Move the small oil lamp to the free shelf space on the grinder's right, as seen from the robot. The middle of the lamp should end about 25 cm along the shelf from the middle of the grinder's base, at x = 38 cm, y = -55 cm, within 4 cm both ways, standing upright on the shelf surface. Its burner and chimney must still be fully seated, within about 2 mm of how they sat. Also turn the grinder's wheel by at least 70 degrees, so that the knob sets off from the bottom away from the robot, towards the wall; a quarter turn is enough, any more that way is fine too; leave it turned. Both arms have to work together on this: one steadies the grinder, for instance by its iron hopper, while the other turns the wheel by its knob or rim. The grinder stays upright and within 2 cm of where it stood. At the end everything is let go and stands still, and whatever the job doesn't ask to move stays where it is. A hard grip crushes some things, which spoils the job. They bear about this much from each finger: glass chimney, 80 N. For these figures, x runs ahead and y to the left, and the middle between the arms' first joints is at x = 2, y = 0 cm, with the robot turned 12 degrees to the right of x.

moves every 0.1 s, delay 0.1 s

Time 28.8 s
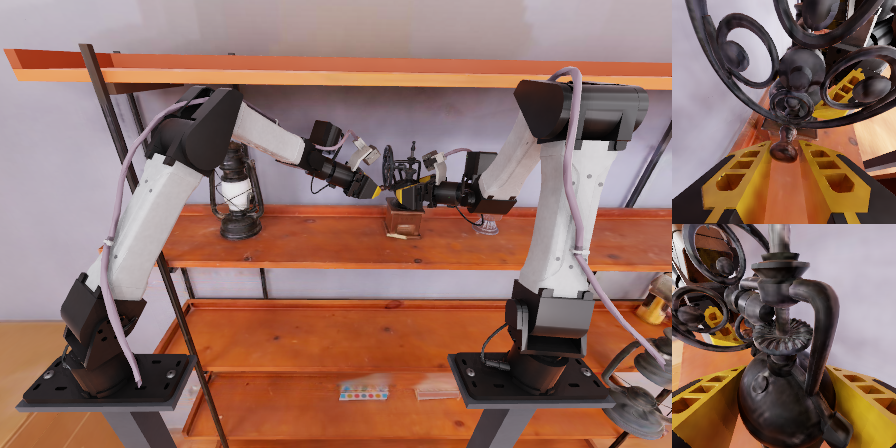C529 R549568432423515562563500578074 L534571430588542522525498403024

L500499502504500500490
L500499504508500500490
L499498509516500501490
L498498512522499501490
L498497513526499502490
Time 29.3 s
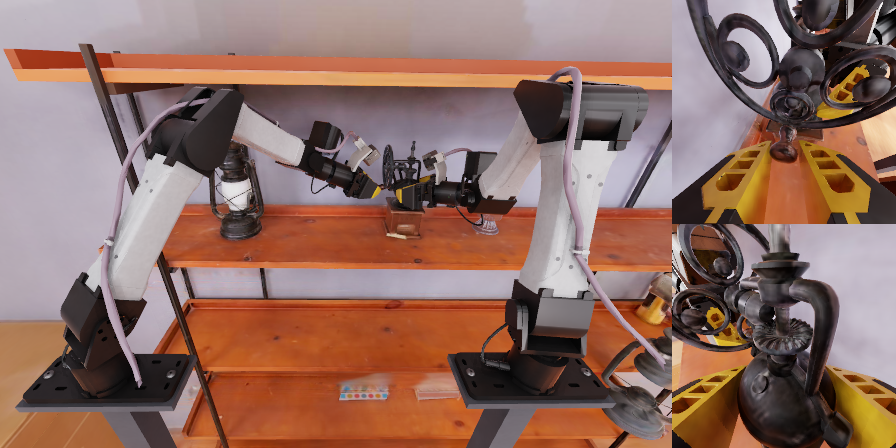C529 R549568432424515563564500577074 L534570432588538527524510404024

R500501498 L497497513527499502490
R500501498 L496496514527498503490
R500501498 L496495513527498503490
R500501498 L496494512527498503490
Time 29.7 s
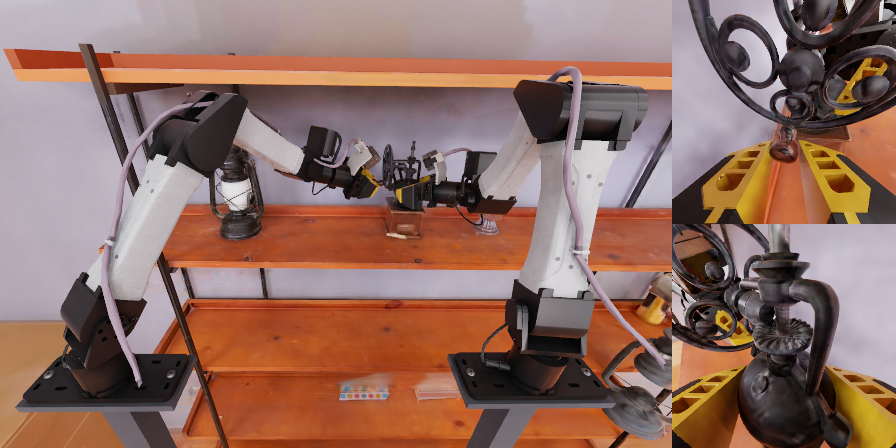C529 R549568432424515563564501577074 L534568437588529537525538411024

R500501498 L496494512527498504490
R500501498 L496493511527498504490
R499501498 L496493511527498504490
R499501498 L496492510527498504490
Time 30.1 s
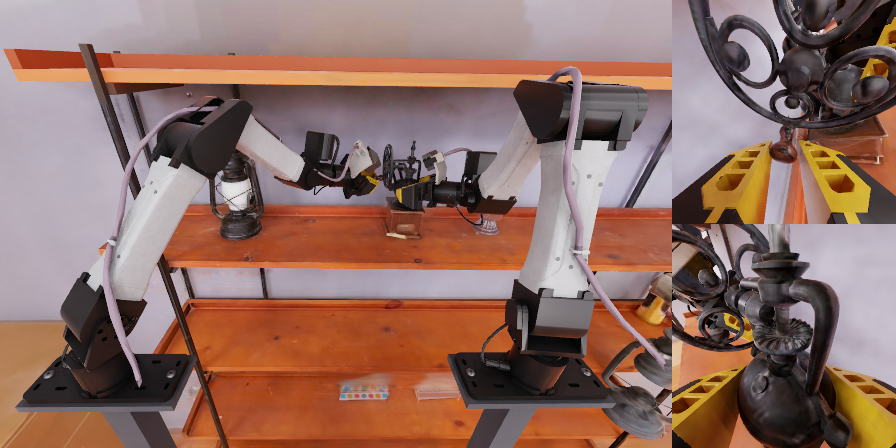C529 R549568433424515563564501577074 L534566442588517544525562426024

R499501498 L496492509527497504490
R499501498 L496491508527497504490
R499501497 L496491507527497504490
R499501497 L496491505527497504490
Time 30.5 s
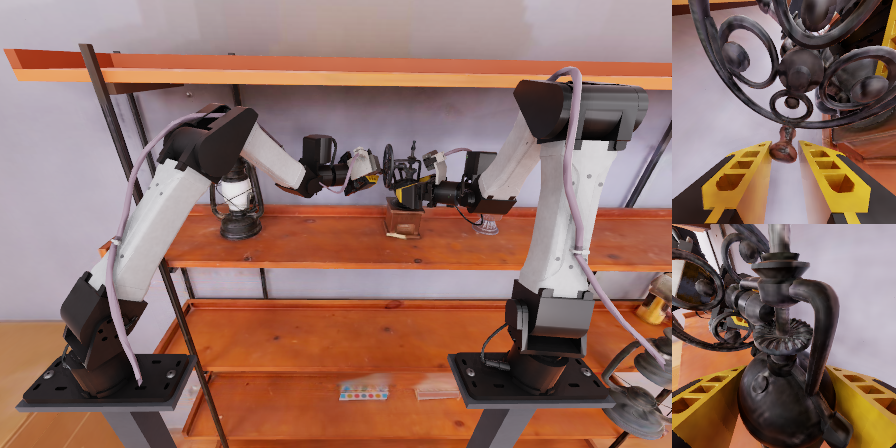C529 R549568433424515563564501577074 L534561445588504547525581447024

R498501498 L496490505527497504490
R498501498 L496490504527497504490
R499501498 L497490504527497505490
L498489503527498505490
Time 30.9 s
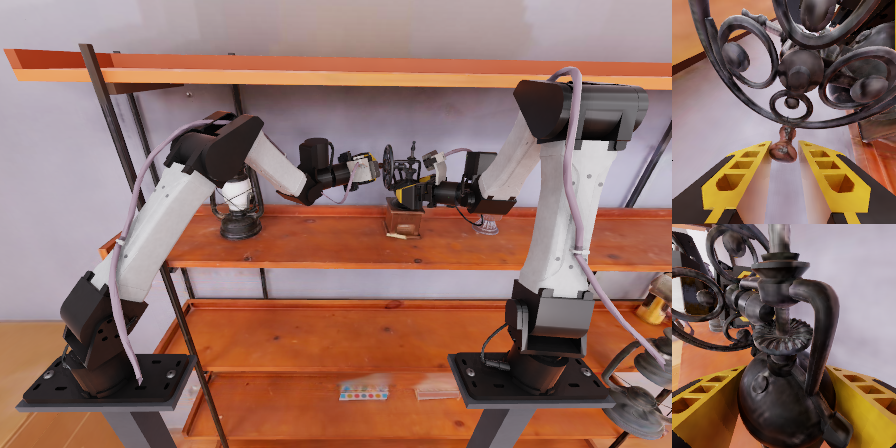C529 R549568432423515563563500577074 L534557446588490547525593473024

L500489503526498505490
L500492502521498505490
L500493501518498504490
L500493501519498504490
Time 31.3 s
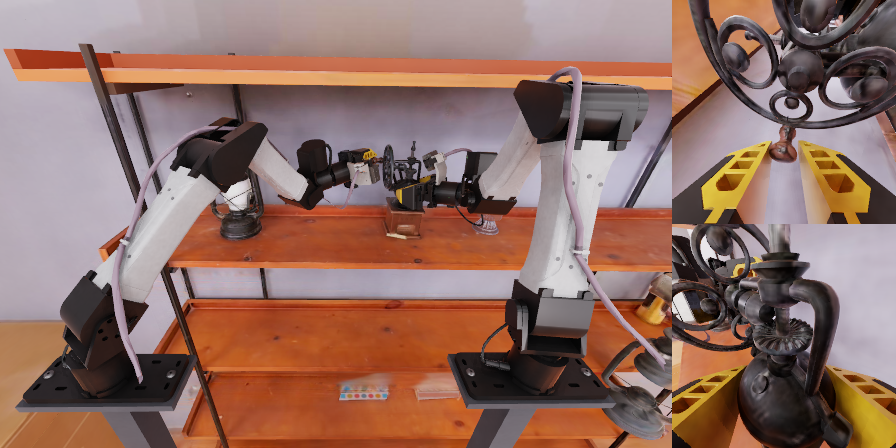C529 R549568432423515563563500577074 L534553446587480545525597494024

L500492501520498504490
L500494500518498504490
L500495500517498504490
L500497501512498504540
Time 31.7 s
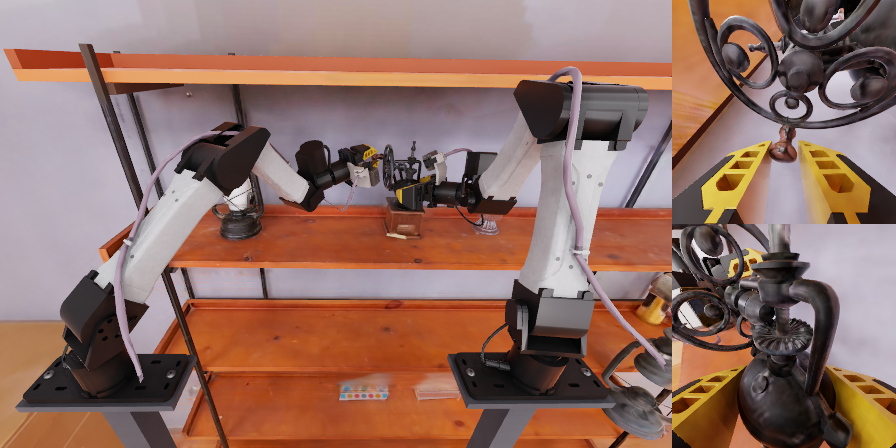C529 R549568432423515562563500578074 L534550446587473540524596513032

L500500501508498504540
L500502501504499503532
L500504501501499502510
L499505501
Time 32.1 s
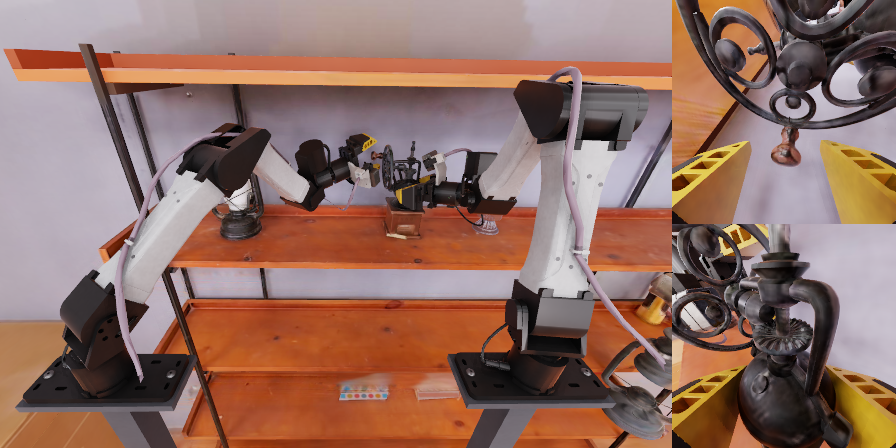C529 R549568432423515562563499578074 L534549446587471540523596519072

L499505501
L499505501
L500505501
R501501501498500501521 L499505501
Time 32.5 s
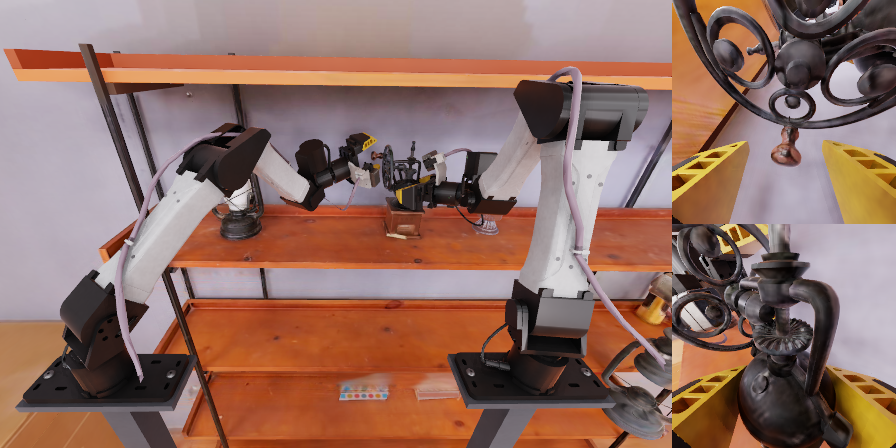C529 R549568432423515562563499578074 L534549446587472540522596519072

R501501501498500501521 L499504500
R501500501499501501514 L499504500
R502499504 L499504500
R503499504 L499504500
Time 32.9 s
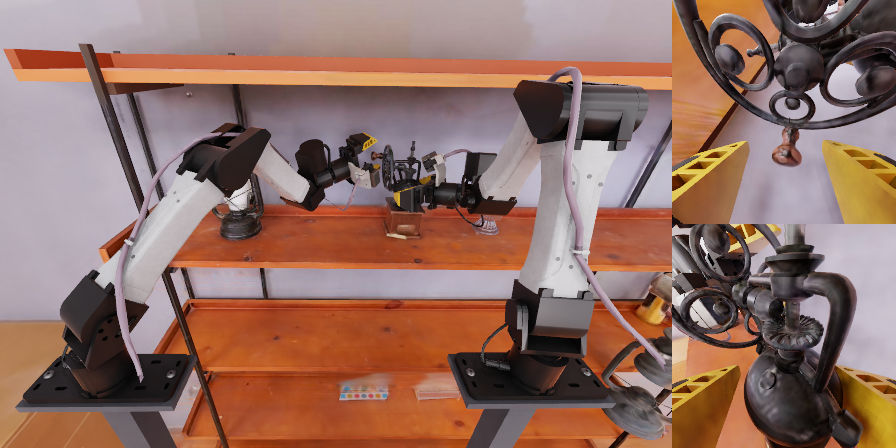C529 R549569431422515560561500579093 L534549446587472540522596519072

R503498505 L499504500
R503498505 L499504500
R502499504 L500503500
R502498504
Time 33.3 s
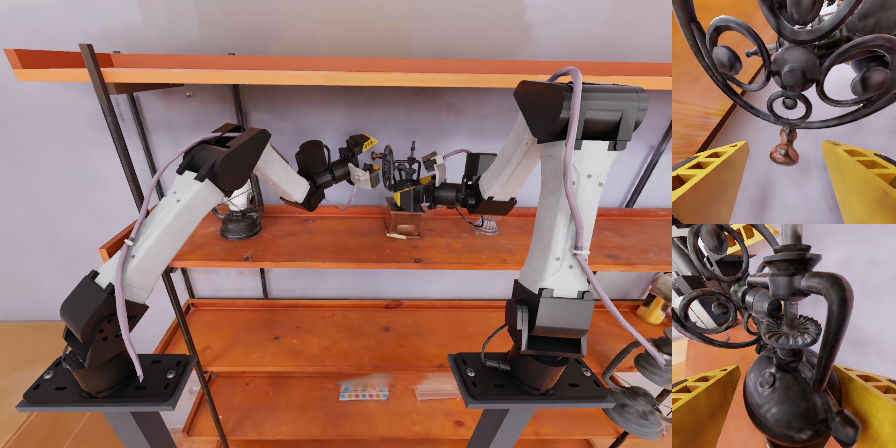C529 R549569431422515561562500578093 L534550446587473540522596519072

R501499503
R501499502
R500498501
R500498501
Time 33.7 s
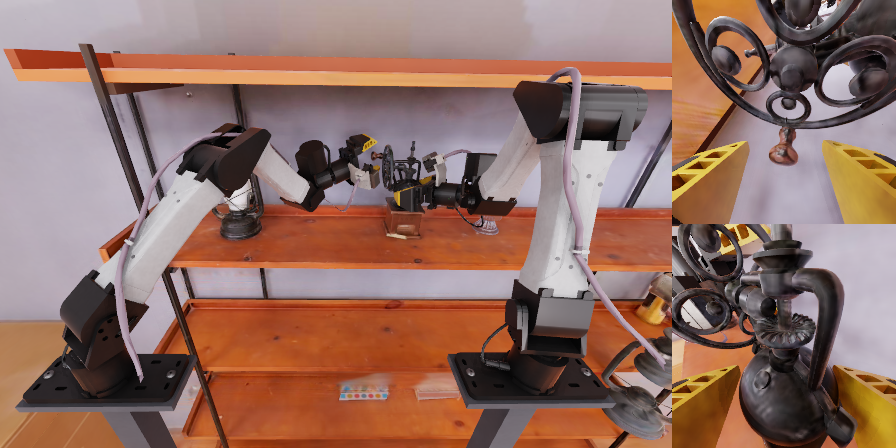C529 R549569432423515562563501578093 L534550446587473540521596519072

R500497501
R500497501
R500497501
R500497501
R500498501
R500498501
R500497501
R500498501
R500498501
R500498501
R500498501
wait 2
R503499497 L497500499500500500516
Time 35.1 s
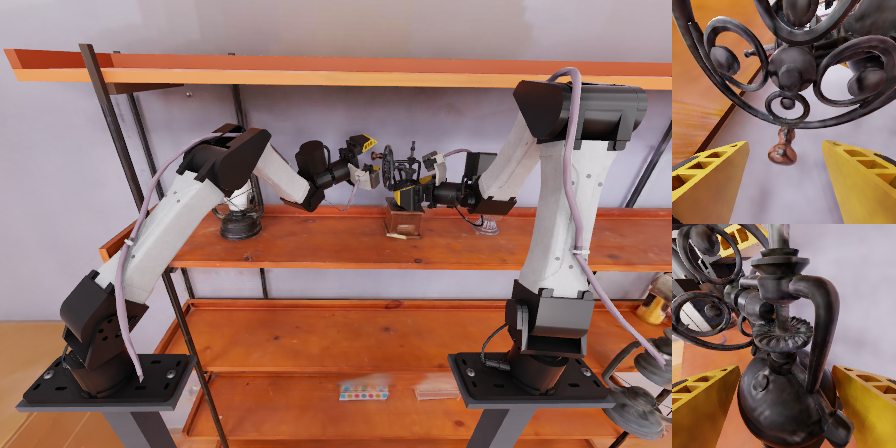C529 R549568432423515562563500578093 L534550446587473540521596518076

R506499494 L493500497500500500516
R512499488 L487499494501500500508
R519498482 L481492492
R524496475 L477480491503500498500
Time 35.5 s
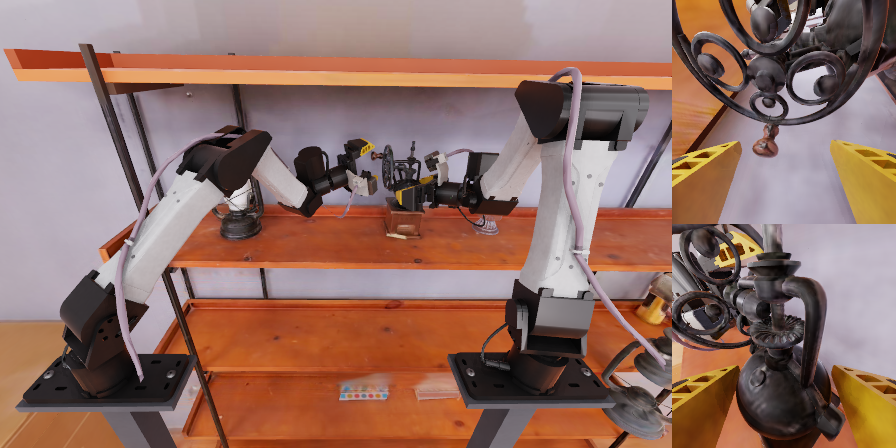C529 R553568432424515563564501577093 L532558445588477542519597515088

R522493471 L477466490504500497500
R517492472501497500500 L480452488507501496500
R509495478501497500500 L487445490508501495500
R508493478500497500500 L487445489508501495500
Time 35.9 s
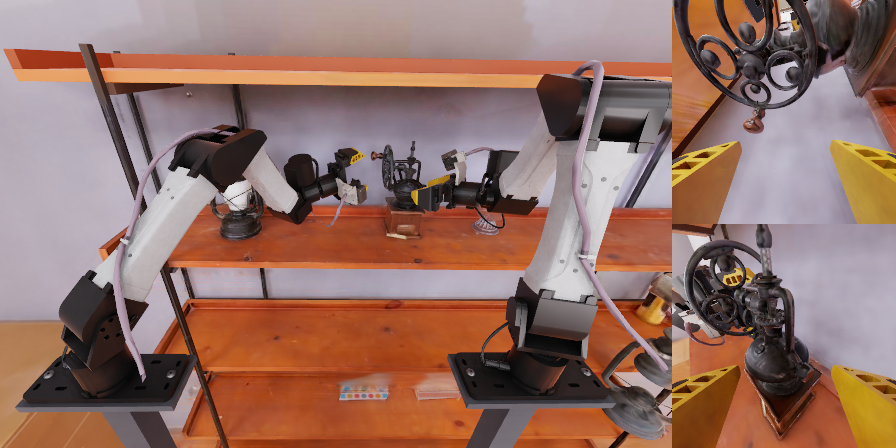C529 R560565426424514563564501577093 L526558443588479542517598514088

R511491476499497500500 L485449488506501495500
R511488478 L485453489506501495500
R508488481502497499500 L486453491506501495500
R502494484501497500500 L490457493506501496500
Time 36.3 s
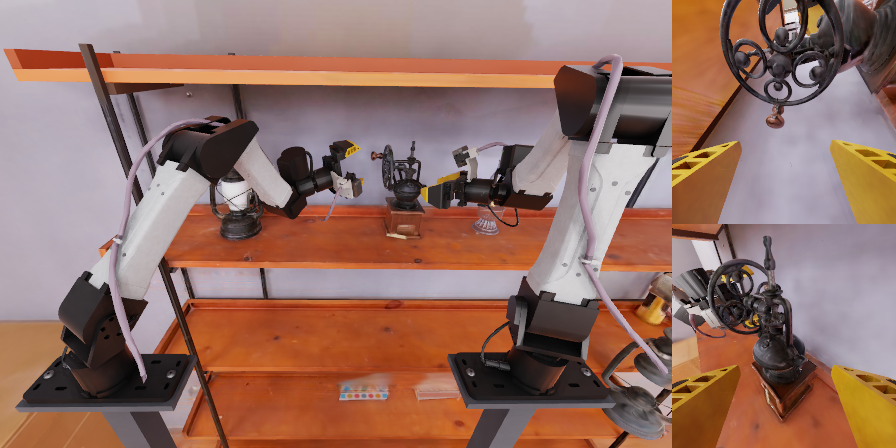C529 R564563423424515563564502577093 L522555442588478542518597514088

R500496488 L494460493506501496500
R498497490 L495462494506501496500
R498498491 L496464494505501496500
R499499491 L496464494505501496500
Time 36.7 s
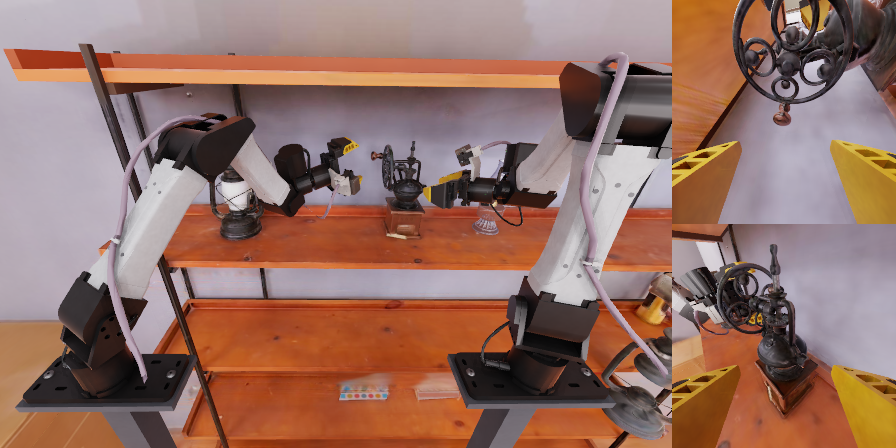C529 R564562422423515562563502578093 L522553442588478542518597515088

R499499491 L496464494505501496500
R499500492 L496467495505500496500
R499502494 L497478497503500497500
R499502497 L498492499
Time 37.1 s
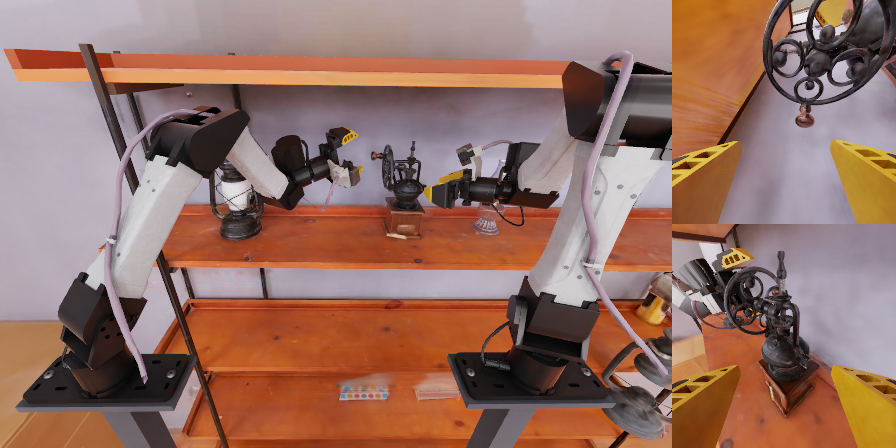C529 R564561420422514562562501578093 L521544440587473540521596519088

R500502498
L500503501
L500503501
L500503501
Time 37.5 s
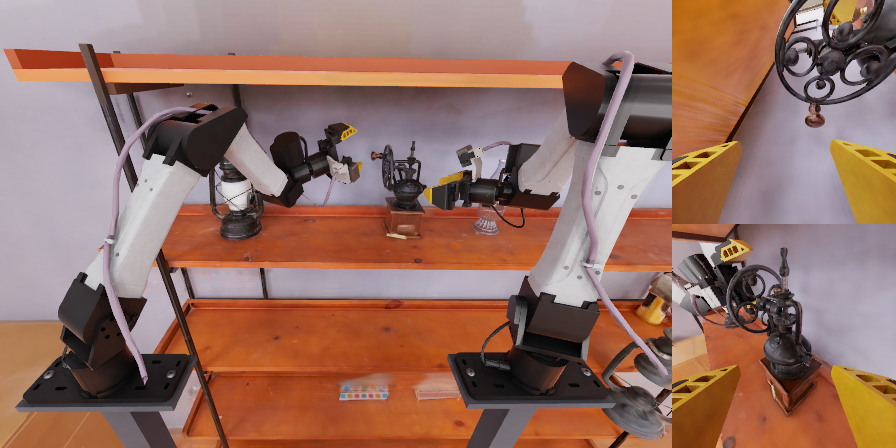C529 R564562420422515561562501578093 L521544440587472540522596519088

L500503501
L501503501
L500503501
L500503500
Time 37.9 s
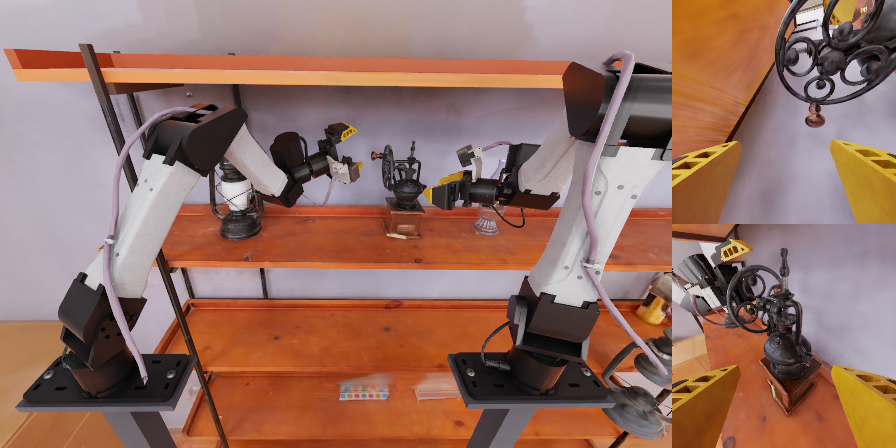C529 R564562420422515561562501578093 L521544440587472540522596519088

L500503500
L501503501
L500503501
L501503501
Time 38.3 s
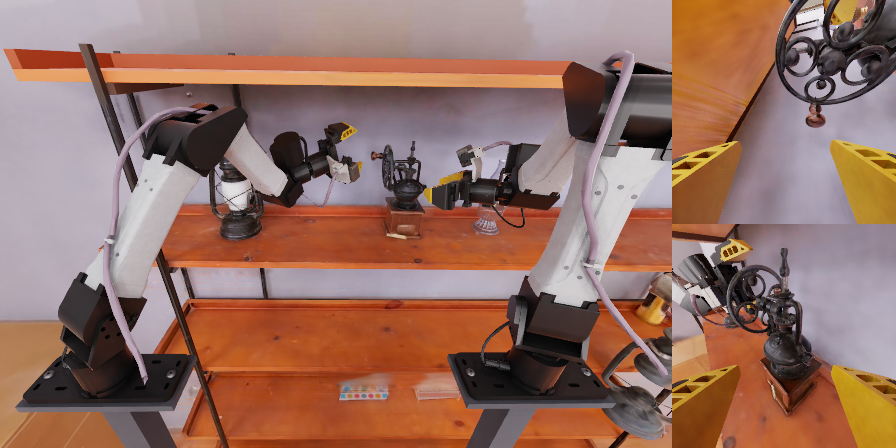C529 R564562420422515561562501578093 L521544440587472540522596519088

L501503501
L501503501
L501503500
L500503501
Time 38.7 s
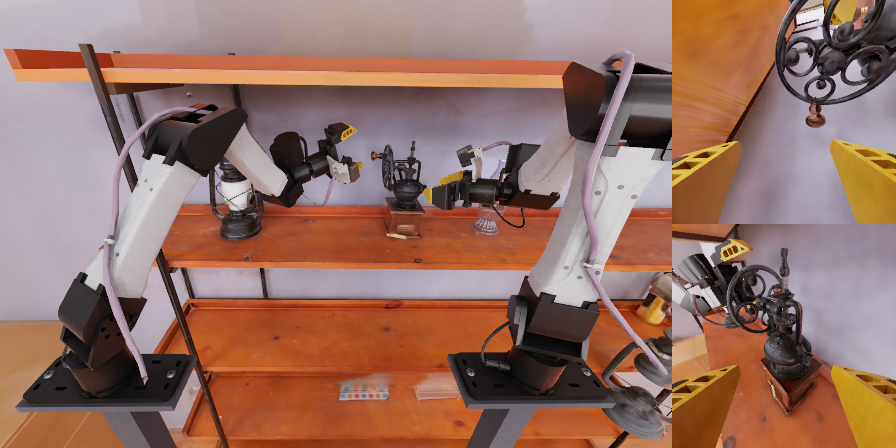C529 R564562420422515561562501578093 L521544440587472540522596519088

L500503501
L501503500
L501503500
L500503501
L500503500
L501503500
L500503501
L500503500
L500502500
L500502500
done
